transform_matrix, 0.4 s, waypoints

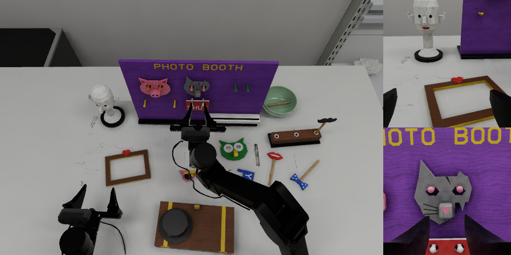R 482 -9 203, 97 -2 22, -2 -100 -1, 36. L 241 299 99, 99 -4 -11, -4 -100 2, 88. Camera 5 0 908, 49 1 -87, 1 -100 -1
right matrix: -0.222 -0.019 0.975 0.482 -0.008 -1.000 -0.021 -0.009 0.975 -0.013 0.222 0.203; gripper: 0.036
left matrix: 0.116 -0.042 0.992 0.241 0.011 -0.999 -0.044 0.299 0.993 0.016 -0.115 0.099; gripper: 0.088

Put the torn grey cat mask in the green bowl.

right matrix: -0.214 -0.020 0.977 0.482 0.003 -1.000 -0.020 -0.007 0.977 -0.002 0.214 0.198; gripper: 0.037
left matrix: 0.115 -0.042 0.992 0.241 0.010 -0.999 -0.044 0.300 0.993 0.015 -0.114 0.099
